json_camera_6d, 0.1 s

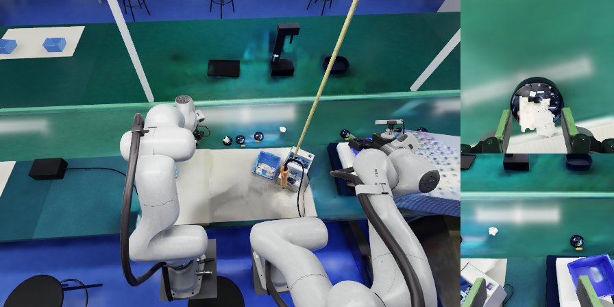R 520 -69 964, -6 -43 90, 100 -6 4, 86. L -212 -71 1393, 0 52 86, 98 15 -9, 50. Camera 1176, 0 -52 -85
{"right": {"position": [0.520, -0.069, 0.964], "rotation": [-0.040, -0.903, -0.429, 0.997, -0.061, 0.036], "gripper": 0.086}, "left": {"position": [-0.212, -0.071, 1.393], "rotation": [0.180, -0.843, 0.507, 0.984, 0.154, -0.093], "gripper": 0.050}}

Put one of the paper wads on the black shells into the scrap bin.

{"right": {"position": [0.520, -0.069, 0.964], "rotation": [-0.040, -0.903, -0.429, 0.997, -0.061, 0.036], "gripper": 0.086}, "left": {"position": [-0.212, -0.071, 1.394], "rotation": [0.180, -0.843, 0.507, 0.984, 0.154, -0.093], "gripper": 0.009}}
